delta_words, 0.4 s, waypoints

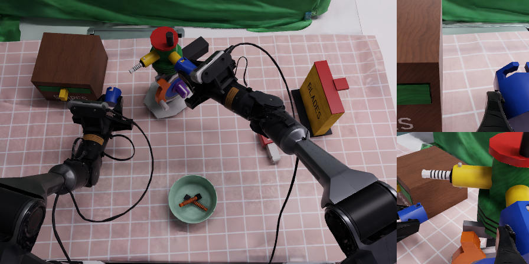R -14 701 430, -70 33 64, 67 0 74, 35. L -211 816 411, 14 31 94, 99 -3 -14, 35. Camera 912, 1 93 37, 100 -1 0

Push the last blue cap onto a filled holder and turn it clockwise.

R tipaway 0 close 35 L up 50 near 20 tipaway 2 cw 21 close 35
